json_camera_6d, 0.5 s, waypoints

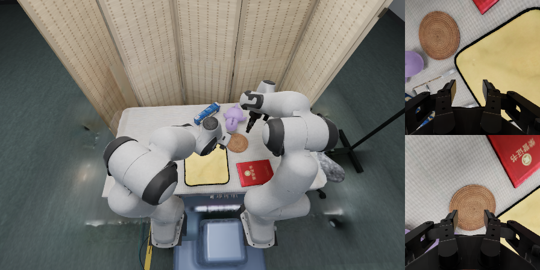R 298 -42 1187, -13 70 70, -49 57 -66, 42. L 82 48 1109, 15 30 94, -46 86 -20, 42. Camera 1135, -1 -53 -85
{"right": {"position": [0.298, -0.042, 1.187], "rotation": [0.864, 0.430, -0.262, -0.485, 0.573, -0.660], "gripper": 0.042}, "left": {"position": [0.082, 0.048, 1.109], "rotation": [0.876, 0.403, -0.264, -0.459, 0.865, -0.203], "gripper": 0.042}}

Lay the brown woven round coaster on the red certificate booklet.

{"right": {"position": [0.289, -0.028, 1.283], "rotation": [0.787, 0.515, -0.340, -0.584, 0.444, -0.679], "gripper": 0.042}, "left": {"position": [0.191, 0.073, 1.209], "rotation": [0.786, 0.519, -0.336, -0.577, 0.811, -0.097], "gripper": 0.042}}
